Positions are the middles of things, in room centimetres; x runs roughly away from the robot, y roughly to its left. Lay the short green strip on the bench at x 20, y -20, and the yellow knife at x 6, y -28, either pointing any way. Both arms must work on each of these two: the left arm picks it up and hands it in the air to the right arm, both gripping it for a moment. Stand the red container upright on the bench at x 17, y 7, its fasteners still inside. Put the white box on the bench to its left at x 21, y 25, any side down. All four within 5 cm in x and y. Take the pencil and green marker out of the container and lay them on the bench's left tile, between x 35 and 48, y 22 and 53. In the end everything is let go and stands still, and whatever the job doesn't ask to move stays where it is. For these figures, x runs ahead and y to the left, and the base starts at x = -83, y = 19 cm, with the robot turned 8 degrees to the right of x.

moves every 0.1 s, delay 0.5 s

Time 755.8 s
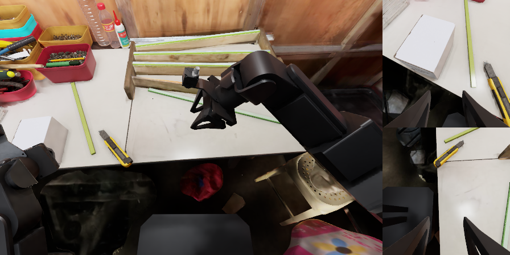C559 R498588304436577499499500600046e593582273 L402605287463571560585501552042e431603188

B520497497
B520497497
B520497498
B520497498
B520497498
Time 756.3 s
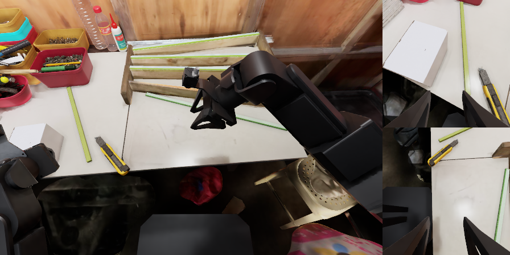C558 R500587310436577499499500600046e595581278 L404604294463571560586501552042e432602194

B520497497
B520497497
B520497498
B521497498
B521497498
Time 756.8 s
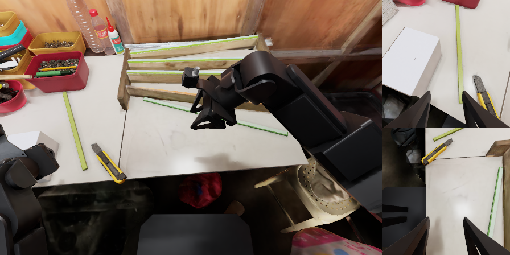C558 R501585310436577499499500600046e596579278 L405602294463571560586501552042e434600194

B516497498
B510498499
B505498499
hold
hold
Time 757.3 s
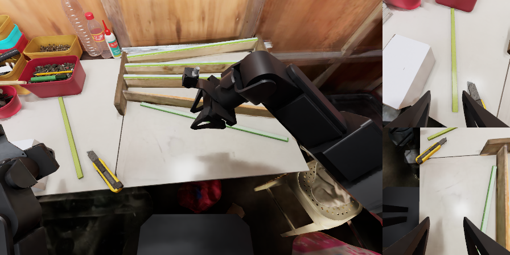C559 R499587309436577499499500600046e594581277 L403604292463571560585501552042e432602192

hold
hold
L497506512
L494513523
L491527534499501499500
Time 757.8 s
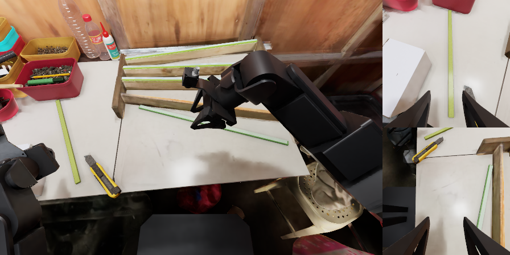C558 R498588306436577499499500600046e592582275 L401605290463571560586501552042e430603191

L490537539
L493545522497500500500
L498547507497500499500
L499540498497500499500
L502535496496500498500
L502530495496501498500
L501527496497501499500
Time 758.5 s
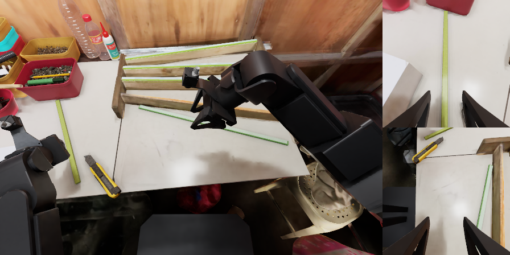C558 R498588307436577499499500600046e592582275 L399614302464569562586499552042e430605198

L501526495497500499500
L502526495497500499500
L503519495497500499500
L502513494496500498500
L501507495
